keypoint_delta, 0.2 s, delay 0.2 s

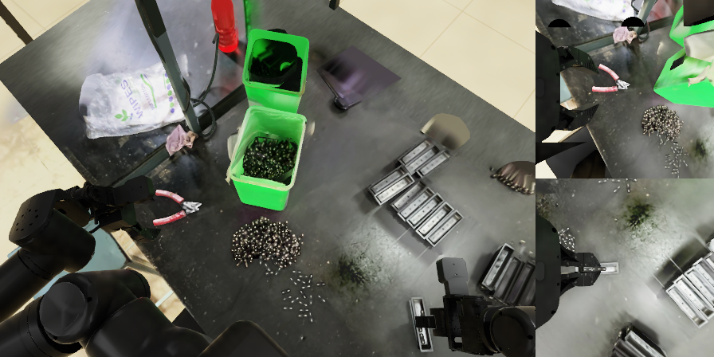R 381 948 -6, 0 100 0, 100 0 -2, 8. L -293 900 244, 23 96 17, 29 10 -95, 74. Camera 991, 0 93 36, 100 0 0

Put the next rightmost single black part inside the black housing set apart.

R500508500508499500492499500 L500500500501500496499499504
